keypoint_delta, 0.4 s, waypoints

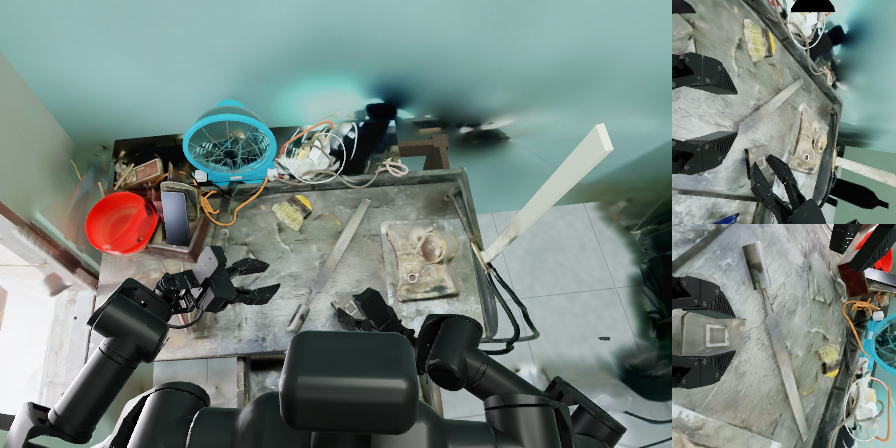R 19 1158 357, -46 71 53, 76 1 65, 42. L -164 1060 395, 66 64 39, 51 1 -86, 50. Camera 1192, -1 89 45, 100 1 0

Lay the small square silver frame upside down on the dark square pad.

R502498504494500495506500506 L499499501503500495499501503
